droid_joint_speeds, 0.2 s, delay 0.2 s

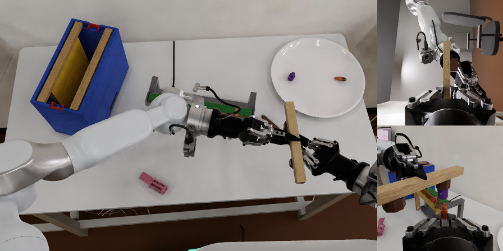R joints -101 19 41 114 55 1 -22, 434 -223 259, 66 66 -37, 71 -70 2, 14. L joints -5 -66 63 -79 40 -44 -26, 396 -213 339, -25 -97 0, -1 0 -100, 14. Camera 108 26 1081, 40 -1 -91, -2 -100 0

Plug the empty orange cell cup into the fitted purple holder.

[-0.01, 0.00, 0.00, 0.00, 0.00, 0.00, 0.00, 1.00, 0.00, 0.00, 0.00, 0.00, 0.00, 0.00, 0.00, 1.00]
